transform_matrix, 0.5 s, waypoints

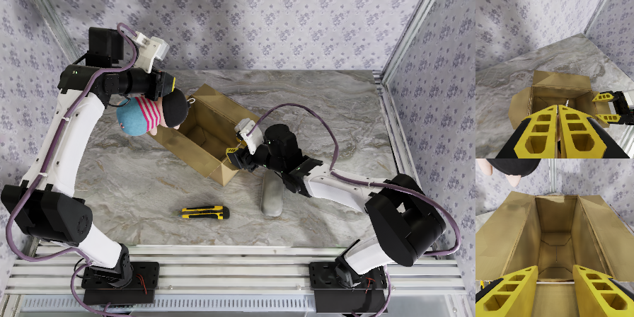R 318 -2 171, 56 72 -41, 79 -61 0, 40. L 399 158 337, 56 -58 -59, -59 -78 22, 0. Camera -164 -9 923, 51 0 -86, 0 -100 0
right matrix: 0.250 0.793 0.556 0.318 0.322 -0.609 0.725 -0.002 0.913 -0.002 -0.407 0.171; gripper: 0.040
left matrix: 0.589 -0.586 0.556 0.399 -0.228 -0.781 -0.581 0.158 0.775 0.215 -0.594 0.337; gripper: 0.000

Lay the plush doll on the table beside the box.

right matrix: 0.499 0.569 0.654 0.284 0.279 -0.820 0.500 -0.074 0.821 -0.067 -0.567 0.203; gripper: 0.064
left matrix: 0.687 -0.408 0.601 0.387 0.032 -0.809 -0.587 0.295 0.726 0.423 -0.543 0.311
